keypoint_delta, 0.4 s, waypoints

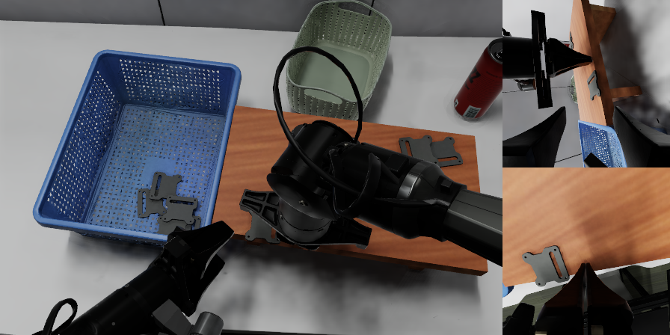R 62 556 211, 4 99 10, 94 -1 -33, 0. L -40 538 185, 66 32 68, -20 95 -25, 57. Camera 691, 0 88 48, 100 0 0

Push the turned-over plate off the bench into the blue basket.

R499505501493500502502501499 L495500497501507493505500498
